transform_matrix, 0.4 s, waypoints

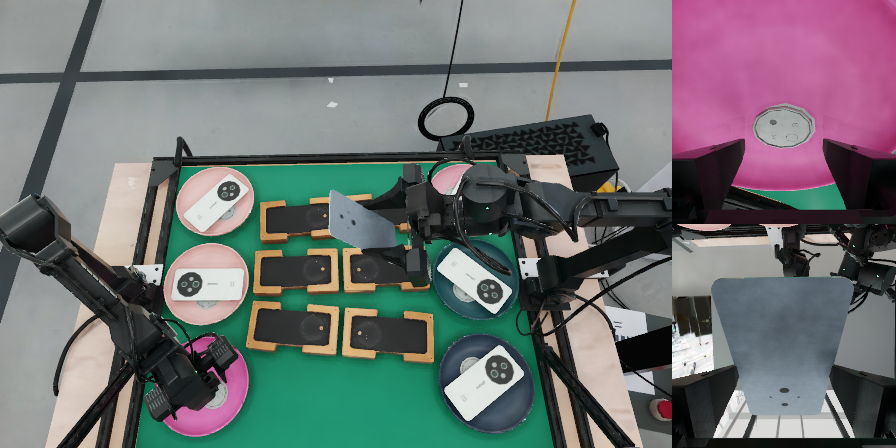R 7 -50 370, 4 96 -29, -100 5 2, 73. L -204 276 33, -31 -26 -91, 64 -77 0, 65. Camera -274 -6 989, 42 1 -91, -1 -100 -2
right matrix: -0.030 -0.999 0.039 0.007 -0.288 0.046 0.956 -0.050 -0.957 0.018 -0.289 0.370; gripper: 0.073
left matrix: 0.699 0.644 -0.312 -0.204 0.590 -0.765 -0.257 0.276 -0.404 -0.004 -0.915 0.033; gripper: 0.065

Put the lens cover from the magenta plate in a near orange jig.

right matrix: -0.132 -0.989 -0.063 -0.066 -0.588 0.027 0.809 -0.095 -0.798 0.144 -0.585 0.259; gripper: 0.033
left matrix: 0.700 0.643 -0.312 -0.204 0.589 -0.766 -0.257 0.276 -0.404 -0.004 -0.915 0.033
